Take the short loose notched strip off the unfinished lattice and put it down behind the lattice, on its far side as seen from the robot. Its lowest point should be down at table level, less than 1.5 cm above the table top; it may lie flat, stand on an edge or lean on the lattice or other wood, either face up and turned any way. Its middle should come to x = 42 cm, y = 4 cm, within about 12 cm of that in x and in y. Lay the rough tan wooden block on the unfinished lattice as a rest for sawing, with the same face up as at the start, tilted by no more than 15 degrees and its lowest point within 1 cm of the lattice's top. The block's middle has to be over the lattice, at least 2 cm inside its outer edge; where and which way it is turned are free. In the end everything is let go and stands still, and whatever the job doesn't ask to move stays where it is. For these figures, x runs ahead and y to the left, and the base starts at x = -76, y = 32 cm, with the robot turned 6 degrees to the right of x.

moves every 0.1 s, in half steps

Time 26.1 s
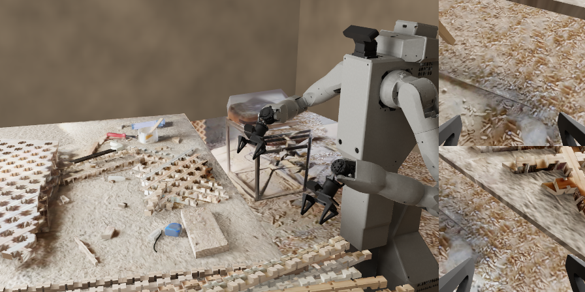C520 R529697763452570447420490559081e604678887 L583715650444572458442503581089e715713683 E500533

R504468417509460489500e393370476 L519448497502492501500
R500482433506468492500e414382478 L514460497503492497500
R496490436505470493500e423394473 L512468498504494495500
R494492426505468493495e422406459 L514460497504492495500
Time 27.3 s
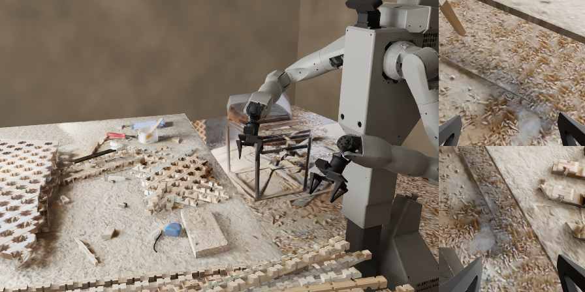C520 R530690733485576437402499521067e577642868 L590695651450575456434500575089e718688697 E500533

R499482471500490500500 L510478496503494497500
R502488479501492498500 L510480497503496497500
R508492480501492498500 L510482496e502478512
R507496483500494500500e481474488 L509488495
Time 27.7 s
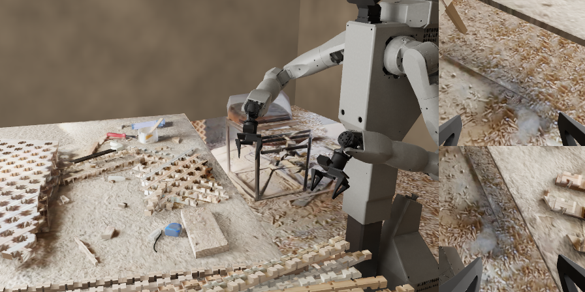C520 R529687728489576436401499516067e574637864 L592691651451575456432500574089e718683700 E500533

R505496483500494500496e482462486 L508490497501496498500
R502492486501494498500 L506490496502494496500
R493484484500494500500 L509486495
R503492488 L506492496
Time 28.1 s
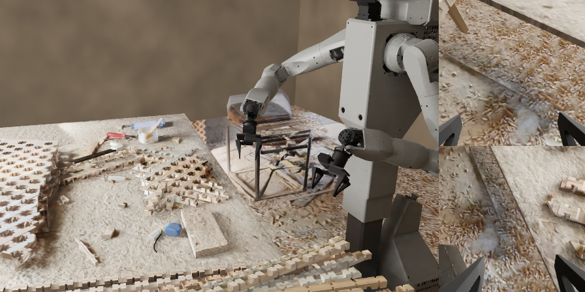C520 R529686726492576436401500513063e572633862 L592689652452576455431499573089e718681702 E500533

R506496492 L506498496
R509502499 L502496494e501502503
R509506499 L502498494e500508500
R508508501 L502502494e500512500
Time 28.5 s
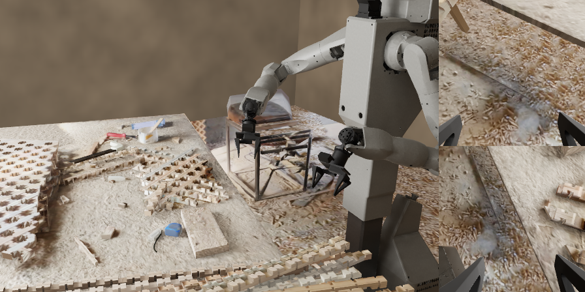C520 R528685725491576435401499512063e571631861 L593688651453576455431500573089e718679702 E500533

R511508500 L502502494e500512500
R509506499 L503502493e500514500
R504502500 L502502496e501512498
Le503512499
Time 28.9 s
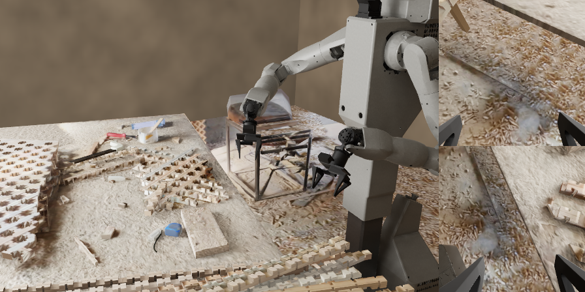C520 R529686725492576436401500512063e572631861 L593689651453576455431500572089e718679702 E500536

Le503512499
Le503512497
Le503512497
Le503512497
Le503512497
E501624
E501624
E500582
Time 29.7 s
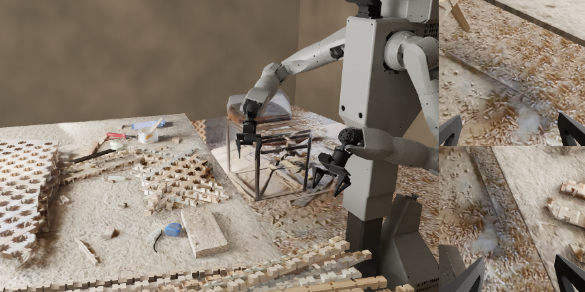C520 R529686725492576436401500512063e572631861 L593689651453576455431500572089e718679702 E500554

E500520
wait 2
B505500500
B510500500
B515500500
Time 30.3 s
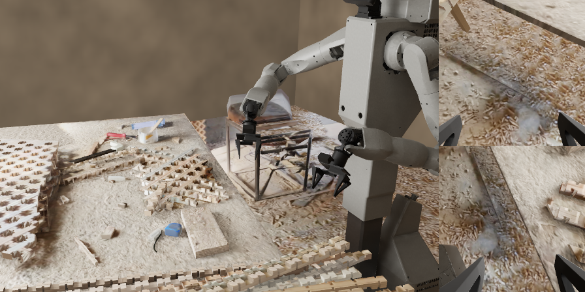C520 R529686725492576436401500512063e571631861 L593689651454576455431500572089e718679702 E500558

B519500500
B520500500
B520500500
B520500500
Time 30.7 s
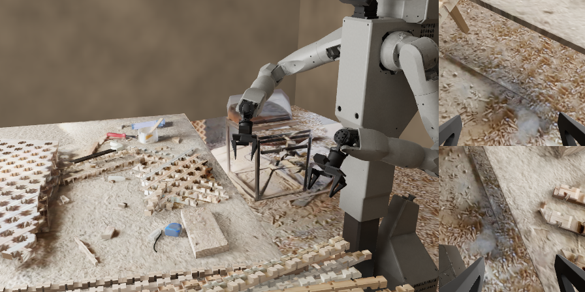C520 R524686723492576436401500512063e567631859 L588689649454576455431500572089e713679700 E500558

B520500500
B520500500
B521500500
B521500500
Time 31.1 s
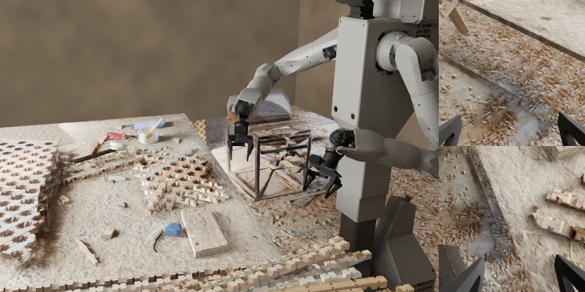C520 R520686721492576436401500512063e562631857 L583689647454576455431500572089e708679698 E500558

B521500500
B520500500
B520500500
B520500500
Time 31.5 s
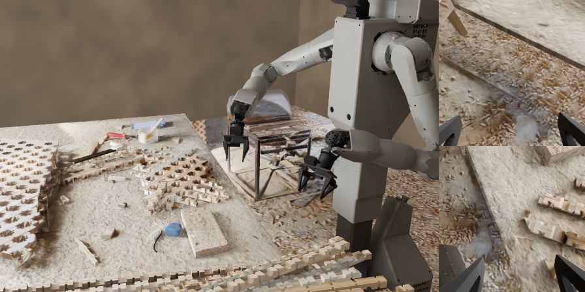C520 R515686719492576436401500512063e557631855 L579689645454576455431500572089e704679697 E500558

B520500500
B520500500
B520500500
B520500500
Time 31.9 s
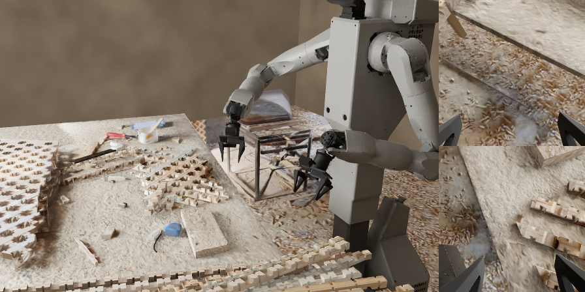C520 R510686718492576436401500512063e553631853 L574689643454576455431500572089e699679695 E500558

B520500500
B521500500
B521500500
B521500500
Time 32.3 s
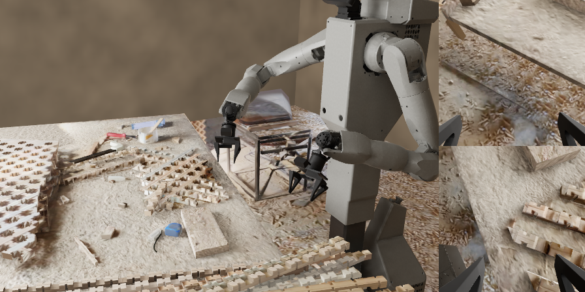C520 R507686716492576436401500512063e549631852 L570689642454576455431500572089e695679693 E500558

B520500500
B520500500
B520500500
B520500500
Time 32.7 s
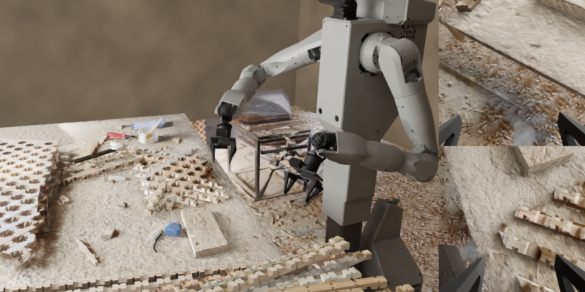C520 R502686714492576436401500512063e545631850 L566689640454576455431500572089e691679691 E500558

B520500500
B520500500
B520500500
B520500500
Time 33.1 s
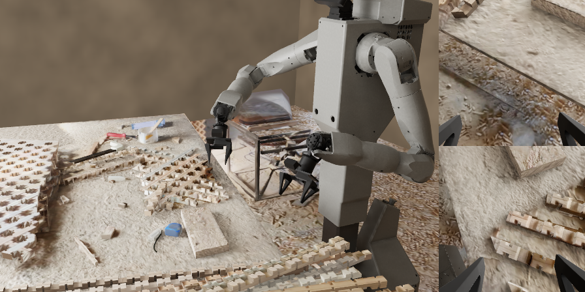C520 R498686712492576436401500512063e540631848 L561689638454576455431500572089e686679689 E500558

B520500500
B521500500
B521500500
B521500500
